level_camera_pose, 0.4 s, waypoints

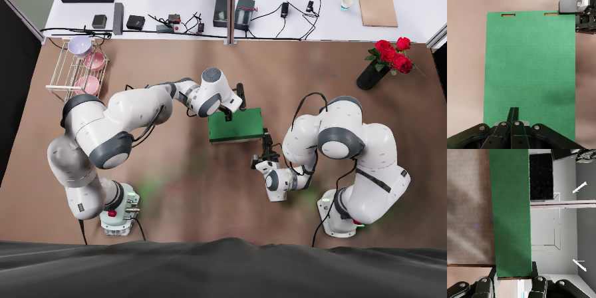R 197 1141 479, -12 6 99, 0 -100 6, 40. L 21 1071 542, 20 98 3, 11 0 -99, 0. Camera 1219, -1 95 32, 100 1 0
R549785370488506599500400506040 L505768385520598503511500401000

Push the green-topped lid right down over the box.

R550785369488506599500400506058 L507769384520598502511500401000
